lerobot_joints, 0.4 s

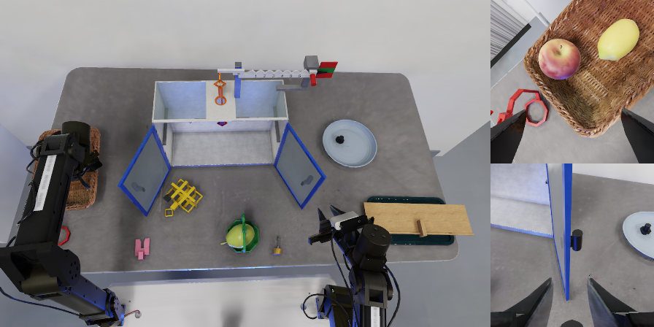R joints -11 28 33 -36 -22 -14, 233 -282 201, 83 22 -51, 26 -97 0, 30. L joints 6 98 90 -71 -31 -40, 341 423 182, 7 52 -85, 76 -58 -29, 83. Camera 7 -18 1002, 42 -6 -91, -3 -100 5
{"right_j1.pos": -11.2, "right_j2.pos": 28.1, "right_j3.pos": 33.4, "right_j4.pos": -35.9, "right_j5.pos": -21.9, "right_j6.pos": -13.6, "right_grip.pos": 35, "left_j1.pos": 5.9, "left_j2.pos": 98.5, "left_j3.pos": 90.1, "left_j4.pos": -70.9, "left_j5.pos": -31.2, "left_j6.pos": -40.1, "left_grip.pos": 98}

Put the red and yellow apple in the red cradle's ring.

{"right_j1.pos": -11.2, "right_j2.pos": 28.1, "right_j3.pos": 33.4, "right_j4.pos": -35.9, "right_j5.pos": -21.9, "right_j6.pos": -13.6, "right_grip.pos": 36, "left_j1.pos": 10.0, "left_j2.pos": 112.5, "left_j3.pos": 92.1, "left_j4.pos": -68.8, "left_j5.pos": -40.8, "left_j6.pos": -47.3, "left_grip.pos": 98}
